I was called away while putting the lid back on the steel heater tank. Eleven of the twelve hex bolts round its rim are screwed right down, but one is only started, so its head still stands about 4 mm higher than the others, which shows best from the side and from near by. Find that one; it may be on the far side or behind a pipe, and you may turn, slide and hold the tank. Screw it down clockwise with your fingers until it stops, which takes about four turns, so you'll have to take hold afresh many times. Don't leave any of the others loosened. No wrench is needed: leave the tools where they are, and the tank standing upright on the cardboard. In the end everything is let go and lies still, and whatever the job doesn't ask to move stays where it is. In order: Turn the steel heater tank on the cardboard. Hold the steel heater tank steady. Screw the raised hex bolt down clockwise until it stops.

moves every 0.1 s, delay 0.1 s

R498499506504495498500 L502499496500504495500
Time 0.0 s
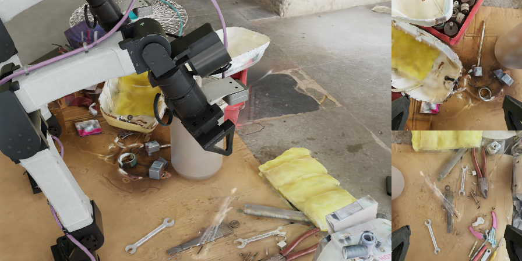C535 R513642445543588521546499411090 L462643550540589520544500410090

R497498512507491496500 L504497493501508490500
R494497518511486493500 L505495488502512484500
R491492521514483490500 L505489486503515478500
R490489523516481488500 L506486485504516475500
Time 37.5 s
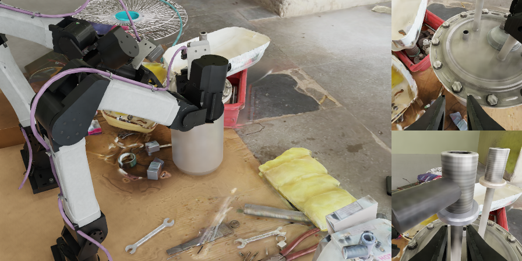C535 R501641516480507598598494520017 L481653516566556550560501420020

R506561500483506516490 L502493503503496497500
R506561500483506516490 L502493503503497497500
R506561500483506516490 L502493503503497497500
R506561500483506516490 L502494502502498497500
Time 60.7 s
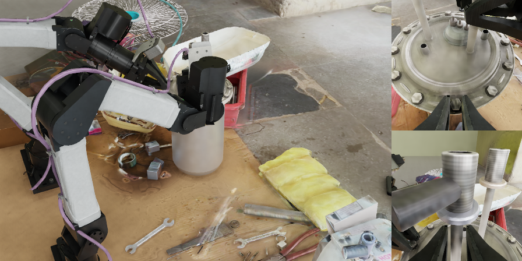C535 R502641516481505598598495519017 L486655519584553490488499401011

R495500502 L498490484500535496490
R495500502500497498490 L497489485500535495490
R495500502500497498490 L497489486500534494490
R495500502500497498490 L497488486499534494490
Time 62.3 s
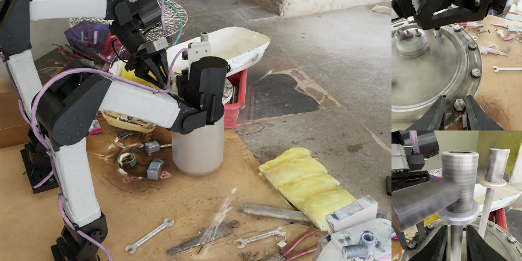C535 R501641516481505598598495519017 L486655519558556441429499429019

R496500502 L505485503498475496500
R496500502 L506488504497474497500
R496500502 L507489505497473497500
R496500502 L507490507496472496500
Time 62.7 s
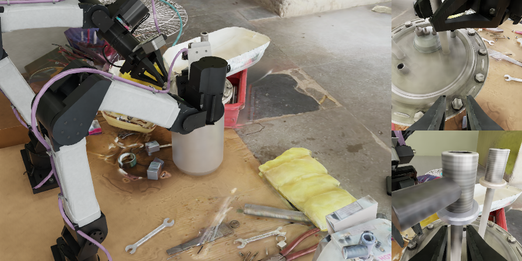C535 R501641516481505598598495519017 L485653519573556460450502413019

R496500502 L506490507497472496500
R496500502 L506488508497471496500
R496500502 L506487509497471496500
R496500502 L504489510497470495500
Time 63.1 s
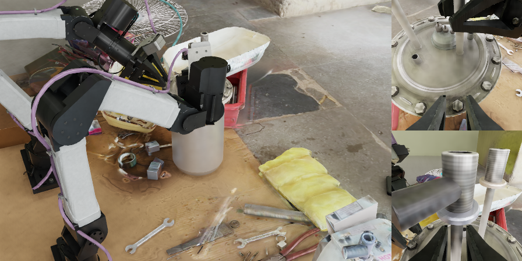C535 R501641516481505598598495519017 L486652519581555480474502403019

R496500502 L503491511498470496500
R496500502 L502491510498470496500
R496500502 L502490511498470495500
R496500502 L499493511498469497500
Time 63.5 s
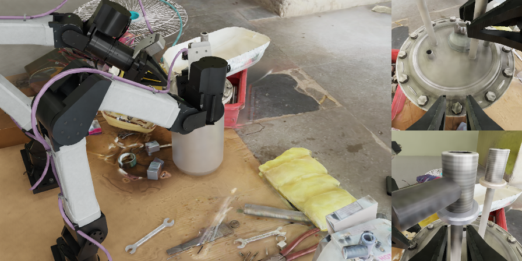C535 R501641516481505598598495519017 L486652518584554501500502400019

R496500502 L497495512498469499500
R496500502 L497494512498469499500
R496500502 L497494512498469499500
R496500502 L498490511499470497500
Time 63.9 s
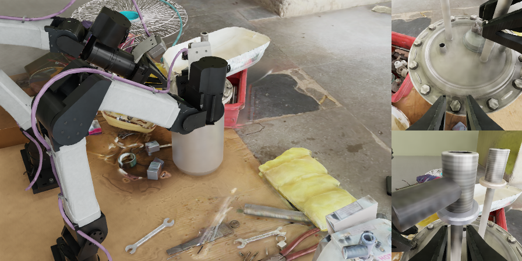C535 R501641516481505598598495519017 L485653518581555523526502403019

R496500502 L498488510499470496500
R496500502 L498489509500472496500
R496500502 L499491507500475497500
R496500502 L499496506500481497500
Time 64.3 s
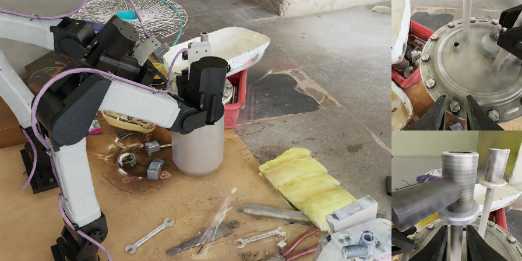C535 R501641516481505598598495519017 L486652518573554542549502413019

R497500502 L499498505499487498500
R496500502 L499500504499492498500
R496500502 L500499502499495499500
R496500502 L501501500
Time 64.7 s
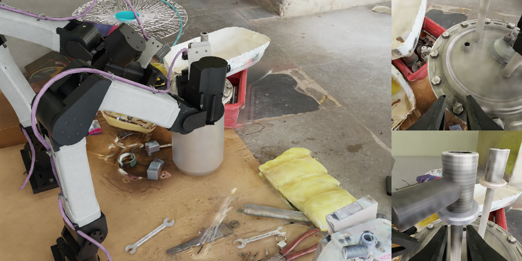C535 R501641516481505598598495519017 L486653519568553551560501420019

R496500502 L501505499500500500500
R496500502 L501504499
R496500502 L501503499
R496500502
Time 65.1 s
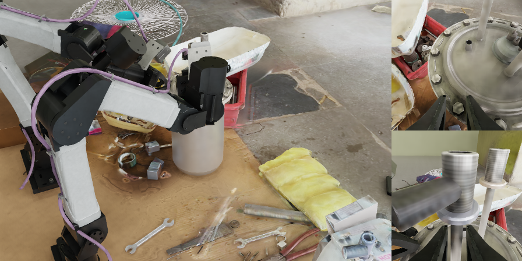C535 R501641516481505598598495519017 L486655519567553552561501421019

R496500502 L501499499
R496500502
R496500502
R496500502
R496500502
R496500502
R496500502 L502499495499503500481
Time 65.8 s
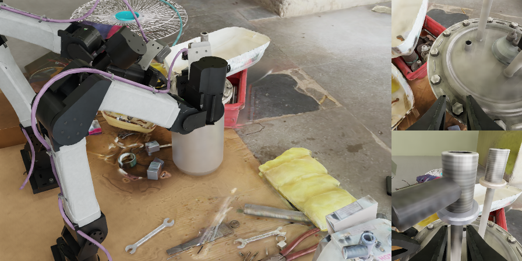C535 R501641516481505598598495519017 L486655519567553552561500421019

R496500502 L505499492497505499481
R497500502 L505499491498510500491
R497500502 L505499490498515500491
R496500502 L505498488499523500491
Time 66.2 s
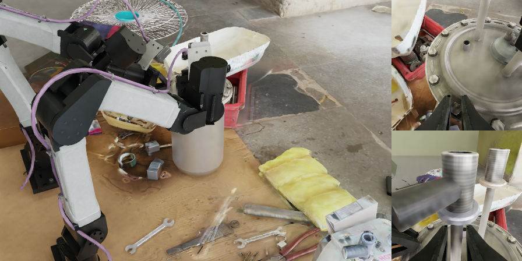C535 R501641516481505598598495520017 L486655519569553550559500419010

R496500502 L506497486500528499491
R497500502 L505496484500532499491
R497500502 L505496483500534498491
R497500502 L504495483500535498491
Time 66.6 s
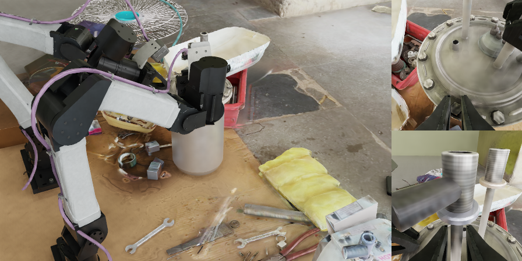C535 R501641516481505598598494520017 L486655519577553535542500409010

R497500502 L504494482500535498491
R497500502 L503494482500534498491
R497500502 L501495482500534498491
R497500502 L500495482500534499491
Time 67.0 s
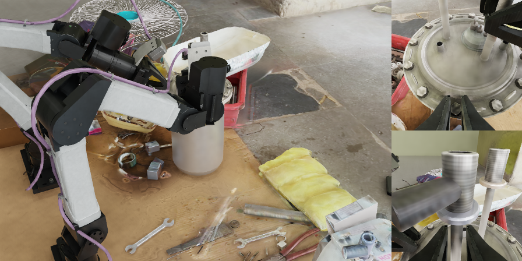C535 R501641516481505598598495520017 L486655519583553517520500402010

R497500502 L498495482499534499491
R497500502 L497494482499534499491
R497500502 L497493483499534499491
R497500502 L497493484499534498491
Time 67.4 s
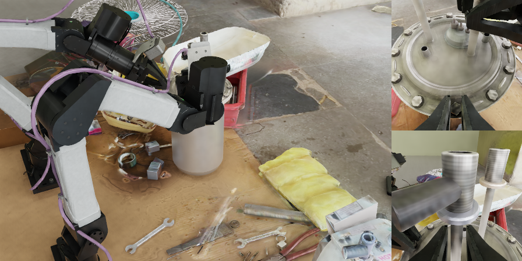C535 R501641516481505598598494520017 L486655518585553492491500400010

R497500502 L496492484499533498491
R497500502 L496491485499533497491
R497500502 L495491486499532496491
R497500502 L495490487499532496491
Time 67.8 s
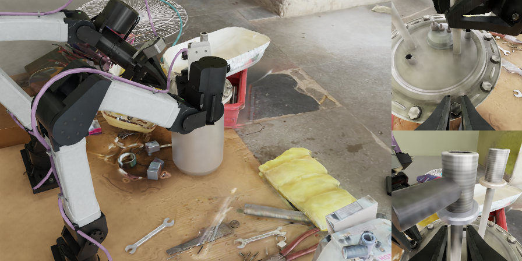C535 R501641516481505598598494520017 L486655518580553471465500406010

R497500502 L495490488499531495491
R497500502 L495489489498531495491
R497500502 L495489490498530495491
R497500502 L496489491498529495491
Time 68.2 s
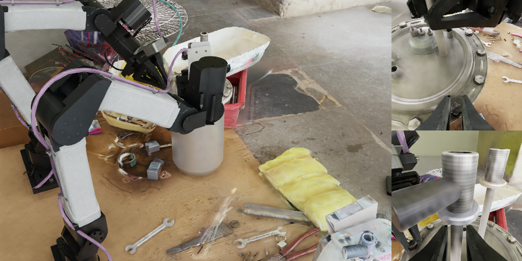C535 R501641516481505598598495519017 L486655518569553451442500419010

R496500502 L496489492497527495491
R496500502 L497489493496522496491
R495500502 L497490495496517496491
R495500502 L499488497496510496514
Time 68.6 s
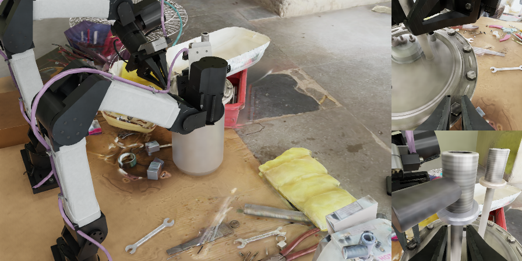C535 R502641515481505598598495519017 L486654518557554438426500433010

R495500502 L502487499497505495508
R495500502 L502489500498499497508
R495500503 L501491501498494501500
R495500502 L501490501497488502500
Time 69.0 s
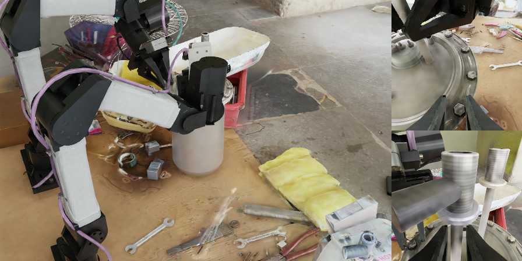C535 R502641515481505598598495519017 L487654518553554435421504438019

R495500502 L501489500496482502500
R495500502 L501489501496477501500
R495500503 L503490501495475500500
R495500502 L505491503495473500500
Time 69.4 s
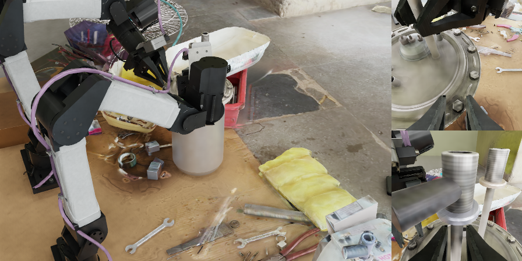C535 R502641515481505598598495519017 L486653518563555445433503426019

R495500502 L507492505495472499500
R495500502 L507491507495472499500
R495500502 L507491508495472498500
R495500502 L507491509496471498500
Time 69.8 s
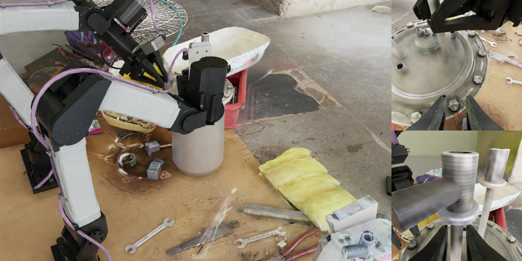C535 R502641515481505598598495519017 L485653518575555462453503412019

R495500502 L506492509496471498500
R495500502 L505492509496470497500
R495500502 L504491511496470497500
R495500502 L503492512496469497500
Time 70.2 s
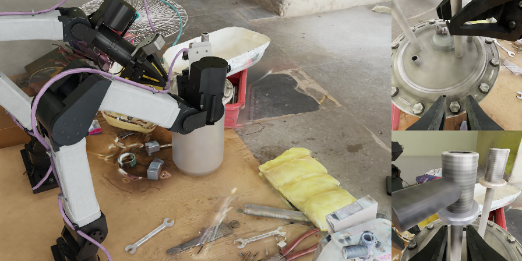C535 R502641515481505598598495519017 L486652518582554482476503403019

R495500502 L503492513496469497500
R495500502 L502494512496469497500
R495500502 L501495513496469497500
R495500502 L499496513497469498500
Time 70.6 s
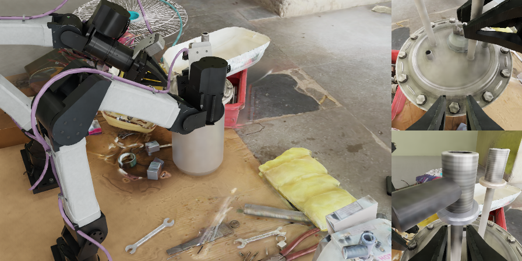C535 R502641515481505598598495519017 L486651518585553500498503400019

R495500502 L497496513497468499500
R495500502 L497495513498468499500
R495500502 L497495513498468499500
R495500502 L498492513498468497500
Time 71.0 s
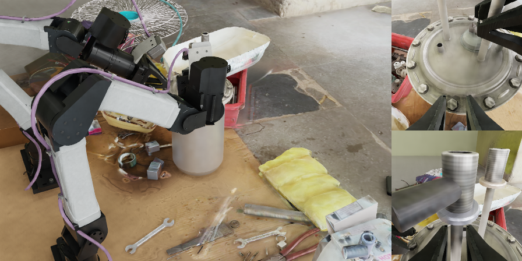C535 R502641515481505598598495519017 L485653517581554523525503403019

R495500502 L498489512498469496500
R495500502 L498490511498471496500
R495500502 L498493509499474497500
R495500502 L498497508499480497500
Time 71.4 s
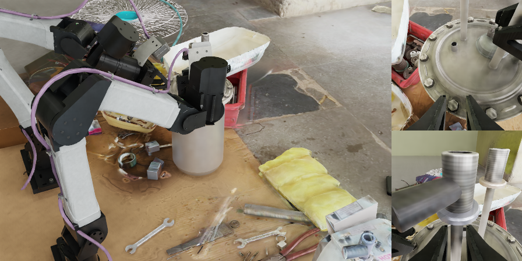C535 R502641515481505598598495519017 L486652518573554541548503412019

R495500502 L498500506499486497500
R495500502 L498501505499490497500
R495500502 L500501503499493498500
R495500502 L500504502499496500500
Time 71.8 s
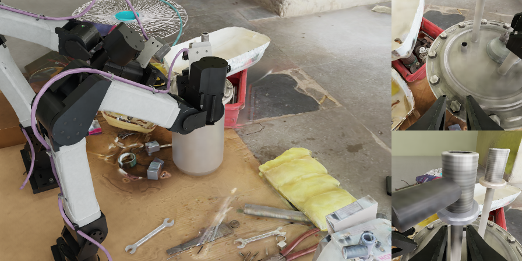C535 R502641515481505598598495519017 L486653518569553550558501419019

R495500502 L500507502
R495500503 L500506501
R495500502 L500506501
R495500502 L500503501
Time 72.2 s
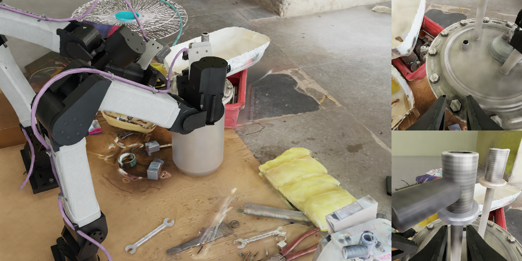C535 R502641515481505598598495519017 L486654518568553551559501419019

R495500502 L501502501
R495500502 L501502501
R495500502 L501502501
R495500502 L500502501
R495500502
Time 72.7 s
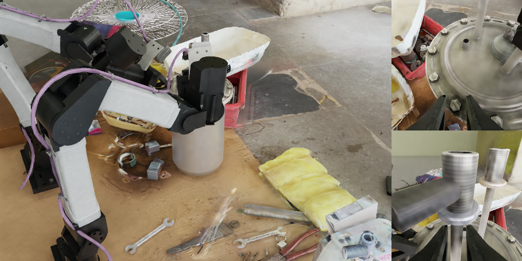C535 R502641515481505598598495519017 L486654519567554551560501420019

R495500502
R495500502
R495500502
R495500502 L500498500
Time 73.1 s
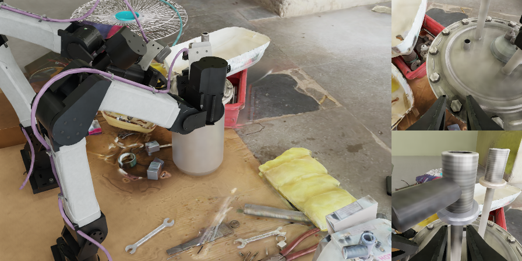C535 R502641515481505598598495519017 L486654519567553551561501420019

R495500502 L500496500
R495500502 L500497500501501500500
R495500502 L501497500
R495500502 L500499501
R495500502 L500501501
R495500502
R495500502
R495500502 L500498501
R495500502 L500498501
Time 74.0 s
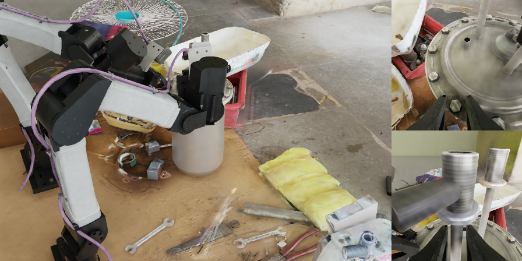C535 R502641515481505598598495519017 L486655519567553552561501420019

R495500502
R495500502
R495500502
R495500502
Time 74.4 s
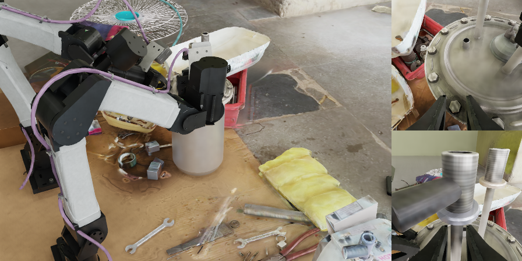C535 R502641515481505598598495519017 L486655519567553551560502420019

R495500502 L502498497498504499481
R495500502 L504497494496506498481
R495500502 L506498492496511499490
R495500502 L506498490496515499490
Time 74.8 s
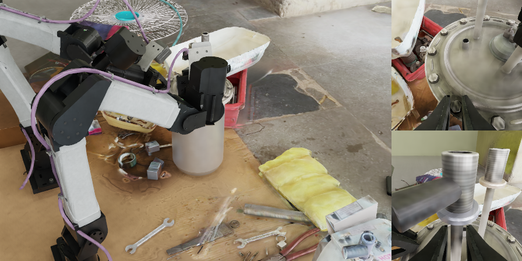C535 R502641515481505598598495519017 L486655519568553551559502419011

R495500503 L506497489497522499490
R495500503 L507496487498527498490
R495500502 L506495486498530498490
R495500502 L506494485499532497490
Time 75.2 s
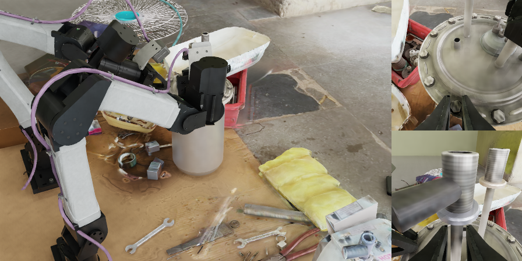C535 R502641515481505598598495519017 L486655519575553540546501411011

R495500502 L505494484499532497490
R495500502 L504493483499532497490
R495500502 L503494483499532497490
R495500502 L502494484499532498490
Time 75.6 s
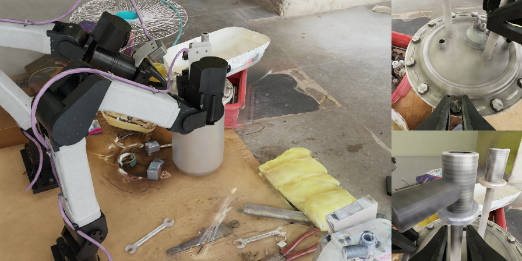C535 R502641515481505598598495519017 L486655519582553520523501403011

R495500502 L501494484498533498490
R495500502 L499494484498533499490
R495500502 L499493484498532498490
R496500502 L498492484498532498490
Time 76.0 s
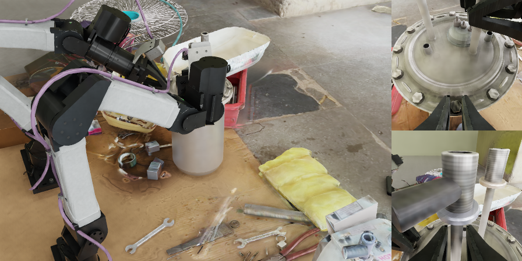C535 R502641515481505598598495519017 L486655518585553495494501400011

R496500502 L498491485498532498490
R496500502 L497491486498532498490
R496500502 L497490486498532497490
R496500502 L497489487498531496490
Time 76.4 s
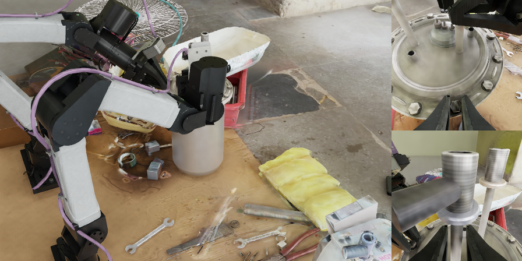C535 R502641515481505598598495519017 L486655518581553477472500404011

R496500502 L497489488498530496490
R496500502 L497488489498530496490
R496500502 L497488489498530495490
R496500502 L496487490498529494490
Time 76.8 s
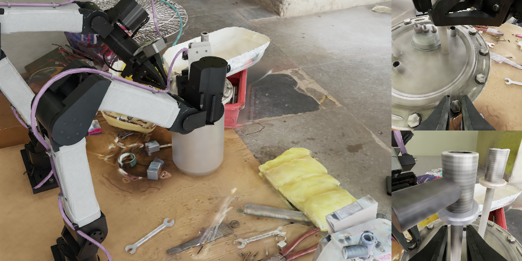C535 R502641515481505598598495519017 L486655518571554455446500416011

R496500502 L497487491498528494490
R496500502 L498487492497527494490
R495500502 L499488493496523495490
R495500502 L499488494496518496490
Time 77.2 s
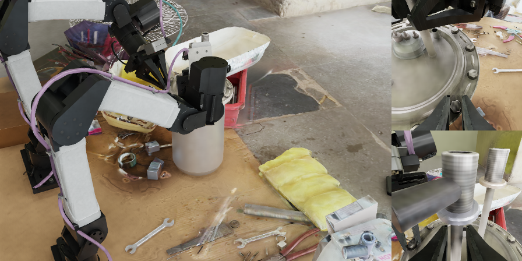C535 R502641515482505598598495519017 L486655518559554440429500430011

R495500503500497499490 L501487497496510495514
R495500503 L503485498497505495507
R495500502 L503487500498499497508
R495500502 L502491501497495501500
